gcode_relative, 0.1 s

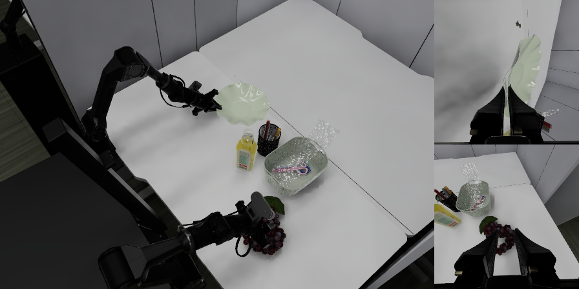R 264 -329 219, 76 -6 -65, -10 -100 -2, 32. L 472 222 42, 71 -26 -66, 62 -21 75, 6. Camera -105 -611 1259, 32 46 -83, 82 -57 0

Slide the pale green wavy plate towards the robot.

T1 G91 G1 X0.0 Y0.0 Z0.0 A0.0 B0.0 C0.0 S32.3
T2 G91 G1 X0.0 Y-0.3 Z0.5 A0.0 B0.0 C0.0 S0.0
